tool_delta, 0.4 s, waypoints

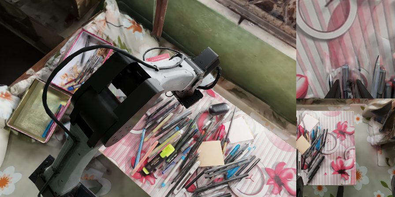R 346 356 -131, 28 89 36, 78 0 -62, 98. L 122 722 265, 14 99 10, 57 1 -82, 18. Camera 774, 0 94 34, 100 0 0

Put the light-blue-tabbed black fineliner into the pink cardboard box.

L491497537500493501499
